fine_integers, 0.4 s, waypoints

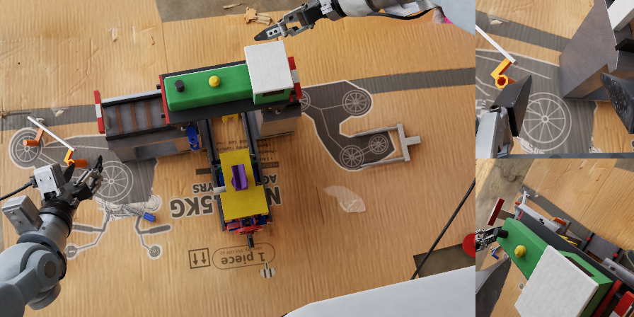R 575 -97 313, 17 72 -67, 51 -64 -57, 100. L 462 297 136, 74 -27 -62, -6 -94 35, 63. Camera 110 65 1206, 26 -6 -96, -22 -98 0
57523,-9736,31341,-22838,-5520,-4700,10024,46233,29727,13629,25473,1312,11422,6298

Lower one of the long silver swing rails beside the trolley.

57545,-9813,31324,-22845,-5513,-4722,10138,49726,33876,12594,25674,6947,9051,6194
